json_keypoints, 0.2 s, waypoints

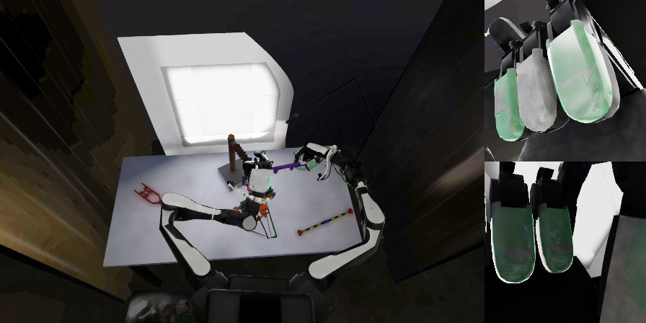R 524 -188 235, -32 95 -4, -95 -32 5, 17, tips 45 98 72, 49 55 77, 24 79 11, 36 79 -5, 51 78 -21. L 428 17 407, 95 -4 -30, 27 -26 92, 41, tips 20 -109 69, 21 -41 72, 16 -78 7, 32 -76 -5, 50 -74 -17. Camera -192 45 1306, 56 2 -83, 3 -100 0
{"right": {"points": [562.7, -301.1, 240.0, 541.4, -181.7, 233.8, 506.2, -193.7, 235.5], "thumb": [45.0, 98.3, 72.2], "index": [49.1, 54.6, 76.6], "middle": [24.3, 78.9, 10.7], "ring": [36.1, 79.1, -5.5], "little": [50.8, 77.7, -20.7]}, "left": {"points": [313.9, 22.4, 442.2, 436.7, 9.3, 434.7, 420.1, 25.3, 378.7], "thumb": [19.9, -109.3, 68.9], "index": [21.4, -40.7, 72.0], "middle": [15.9, -77.6, 7.1], "ring": [32.4, -76.4, -5.2], "little": [49.5, -74.3, -17.5]}}

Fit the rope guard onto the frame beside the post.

{"right": {"points": [569.0, -276.8, 221.4, 530.8, -163.5, 207.5, 512.5, -171.3, 208.5], "thumb": [45.0, 98.9, 72.4], "index": [49.1, 54.1, 76.8]}, "left": {"points": [321.5, 56.1, 431.8, 444.8, 43.6, 416.7, 419.3, 59.3, 354.3], "thumb": [19.8, -110.1, 69.0], "index": [21.3, -40.0, 72.2]}}
